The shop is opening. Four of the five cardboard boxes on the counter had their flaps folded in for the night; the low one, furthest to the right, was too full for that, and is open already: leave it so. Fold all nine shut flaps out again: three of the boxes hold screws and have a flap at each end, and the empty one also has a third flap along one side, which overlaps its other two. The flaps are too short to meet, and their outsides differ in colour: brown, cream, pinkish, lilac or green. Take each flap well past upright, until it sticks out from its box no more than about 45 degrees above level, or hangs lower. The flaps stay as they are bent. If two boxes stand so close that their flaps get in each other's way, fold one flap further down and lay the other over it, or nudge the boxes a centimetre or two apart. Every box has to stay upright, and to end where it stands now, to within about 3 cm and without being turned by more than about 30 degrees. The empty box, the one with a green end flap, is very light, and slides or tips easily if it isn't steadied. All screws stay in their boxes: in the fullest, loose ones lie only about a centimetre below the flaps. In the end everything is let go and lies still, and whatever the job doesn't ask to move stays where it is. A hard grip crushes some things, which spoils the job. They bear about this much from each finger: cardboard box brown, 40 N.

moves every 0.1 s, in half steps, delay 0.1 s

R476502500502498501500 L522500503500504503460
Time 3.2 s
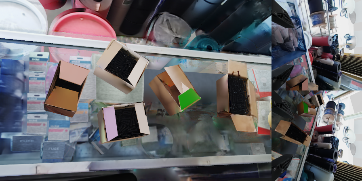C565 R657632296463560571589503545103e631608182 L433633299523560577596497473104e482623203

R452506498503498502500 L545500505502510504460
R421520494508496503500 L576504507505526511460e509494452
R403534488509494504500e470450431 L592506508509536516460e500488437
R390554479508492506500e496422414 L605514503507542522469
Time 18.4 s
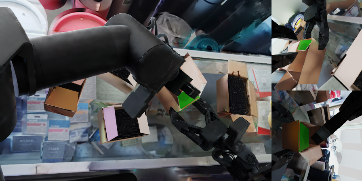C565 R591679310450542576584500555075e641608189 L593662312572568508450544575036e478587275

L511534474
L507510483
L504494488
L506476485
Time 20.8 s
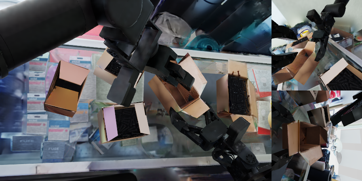C565 R591679310450542576584500555075e641607189 L578646311579560487450575544036e471581276

L397504567492490514500
L404514560492492514500
L414520557492492514500
L439520538495494511500
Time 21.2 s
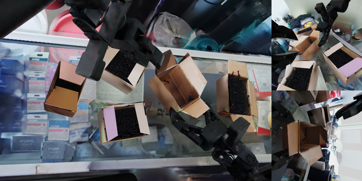C565 R591679310450542576584500555075e641607189 L558648323574566488441573536036e469574278

L455520530497496508500
L476512513
L492504504
hold
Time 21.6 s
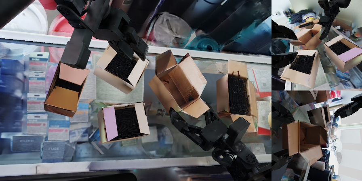C565 R591679310450542576584500555075e641608189 L551650328572568488438571533036e472572280

hold
hold
R500500500500500500529 L500520497
R500500500500500500529 L503538492500498503500
R501498498500500500523 L507548490
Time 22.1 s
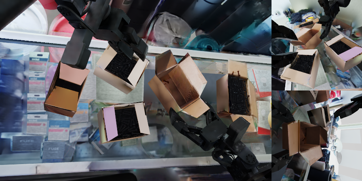C565 R591679310450542576584500555086e641607189 L551652328571569489437570533036e473573280

R502498497500500500510 L508548489
R510490482 L512544489
R519486469 L516538487
R528480456 L519528487
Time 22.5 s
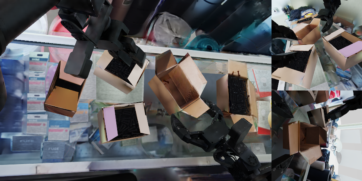C565 R592677308450542576584500555104e642606187 L553661327571570490436570532036e475577279

R532476447 L519518487
R529456447 L514504490
R524438451 L510492492
R505430465514476488500 L508482496
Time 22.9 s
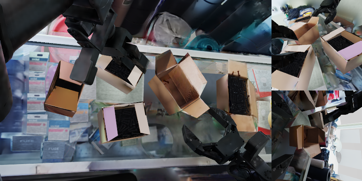C565 R598667298450541576584500555104e648596181 L556663325570570489436569532036e476578278

R490434473528452473500 L512474494
R479442485535444471460 L515474493
R471450489534442472460 L513478495
R463460494535442471460 L513482495
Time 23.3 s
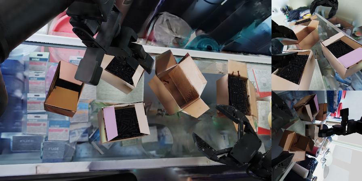C565 R594656294433537564560475576090e657590183 L558660323571570489436570532036e474578278

R457460499538442470460e536506560 L517482493
R450466499537444472469e530512565 L521490490
R447468502536444474480 L522496489
R440474499534442472491 L521506488
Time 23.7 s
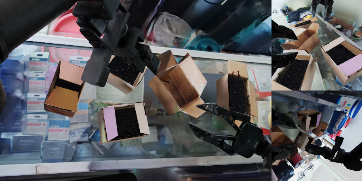C565 R583649292417540539511443581039e666591198 L562657322571570489436570532036e474578278

R434478500537442472500 L520510489
R426480497538442473500 L514512490
R425482496537442475500 L510512492
R422488497537442475500 L493490493499508502500
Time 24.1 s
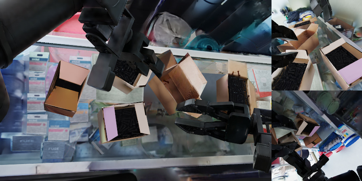C565 R571647290415550517471428563037e669593215 L565658321571569489436570532036e475579278

R418492499537442475500 L480470491500514503500
R413496498537442475500 L455456495507530507500
R411500499536444476500 L435456491509546511500
R415506496532448479500 L422460492510554514500
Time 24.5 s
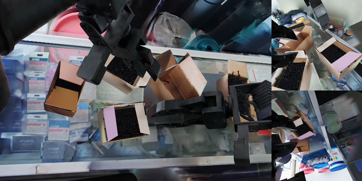C565 R553648288426567495434428519037e660601238 L556652316564572475443567547036e476571281

R422512497530454482500 L418466489511560515500
R441514498522464486500 L409480483510562517500
R456512496517474490500 L408486485511562515500
R478508500509488494500 L402494483510562517500
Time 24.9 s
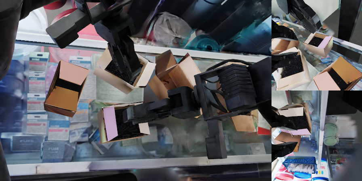C565 R542651287435575489425434491037e649607252 L541648313545579458461560570036e479559284

R492500497 L401498482510560517500
L401504482510560517500
L402508480510560514500
L411512481508556513500
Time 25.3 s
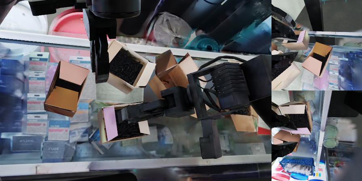C565 R540652287437576489425436487037e646607254 L520649309511586451495550586036e475550284

L417516483505550513500
L437516485505538511500
L455514488503526507500
L476508496502512504500
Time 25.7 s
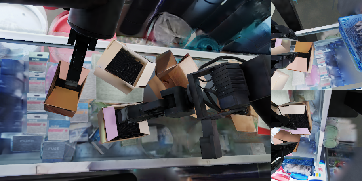C565 R540652287437577489425436487037e646607254 L507652306490588454518547586036e473546283

L491502499
hold
hold
hold
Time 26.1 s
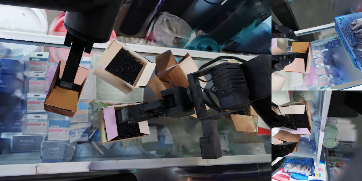C565 R540652287437577488425436487037e646607254 L506653306489588454518547586036e472546283

R496518499500496500500 L502518501501504498500
R491536496500494500500 L507536500501506496500
R488542496 L504546491
R488542496 L500548486
R483540496 L499544484
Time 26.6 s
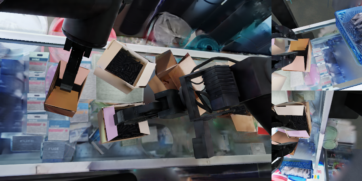C565 R539659287437577487425436485037e644609254 L507659306490589455521546586036e473549283

R480536491 L499540484
R477524491 L497530481
R475516490 L496522475
R482502495 L495502479
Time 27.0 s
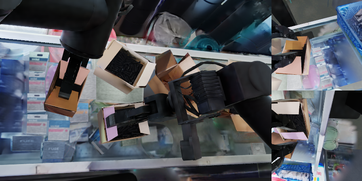C565 R535665286437577487425436485037e640611254 L506666303490589455521546586036e473553283

R488494496 L495488487
R491484499 L495470489
R488474496 L494460484
R481472496 L491454467
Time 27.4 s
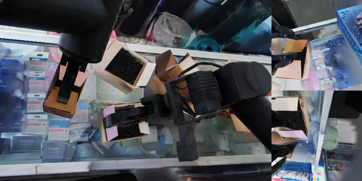C565 R534663285438577487424437485037e638612254 L505662299489588454521547586036e469549282

R478474497 L489454453
R478482497503500495500 L487470452
R476486496505500486500 L488486458
R469490493505498479500 L488504458
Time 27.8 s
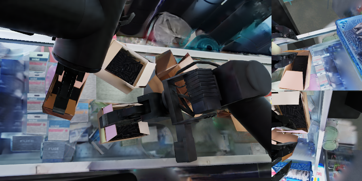C565 R531661285441580488422440485037e636612255 L503656291490589455521546586036e464544280

R464496492507498473500 L489516460
R464502492506498470500 L490524466
R467508491507498469500 L493530471
R476512496507498469500 L495528479
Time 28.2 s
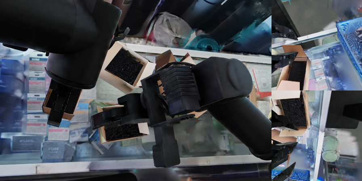C565 R526662284463593492409463482037e624613260 L501660284490589455521546586036e461545278

R483512496507498469500 L498524486
R496484499506500477500e476476544 L501494498502500497500
R504454501504500488500e502468550 L503466507509502491500
R539438518511498471500 L509450526524502476500
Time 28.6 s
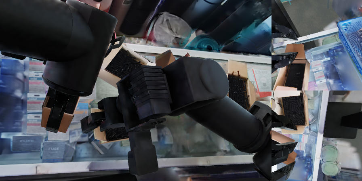C565 R525660283480598495404479481037e616608269 L501659282491590457523544587036e456544275

R556436517512498455500 L512448538536502462500
R563448518513498446500e485330653 L511454544541500455500
R591466541523496433500e459300642 L511464547544500451500
R591488544524494434500 L511476544543500449500
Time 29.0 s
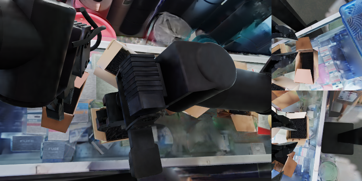C565 R537651282513599498403512481037e613591286 L505652291516597481534513593036e442540262

R579500541521496442500 L509486543543500449500
R558510526514498456500e433418522 L509496543543498449500
R543512523511498466500e443444509 L507504539541498448500
R521506515507498483500 L501514533537498455500
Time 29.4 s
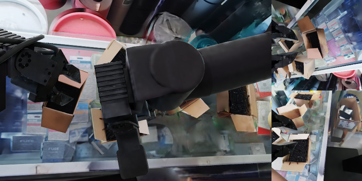C565 R553652288551586509416551483037e600567297 L510647303556581516531461587036e427548240

R504502508 L498522528532498461500
Re485468504 L499524519523500470500
Re482460505 L498526510515500479500
R499494509 L500518503507502490500
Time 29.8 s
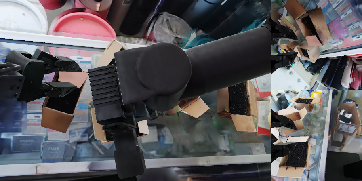C565 R553653289552585510417553483037e597563297 L511649309572562530520440577036e425554235

L500512497
R498502496
hold
hold
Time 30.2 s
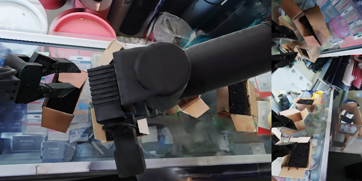C565 R553652289552585511417553483037e596561297 L510651309574560531519438576036e426556237

hold
hold
hold
hold
